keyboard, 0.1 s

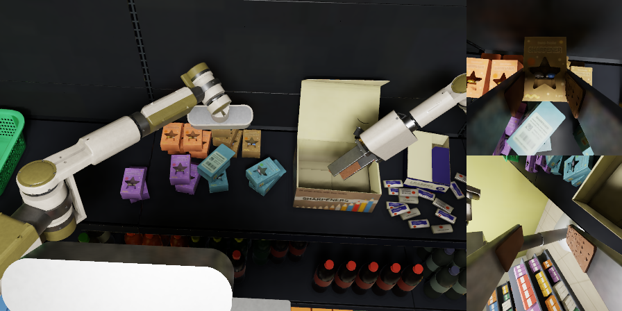R 236 852 538, -74 61 -28, 51 79 34, 59. L -34 974 759, -1 87 50, 100 0 2, 44. Camera 1083, 0 83 56, 100 0 0

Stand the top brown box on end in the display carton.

R> a4 f1 w4 x2 L> a1 r6 s1 i1 e2 x2
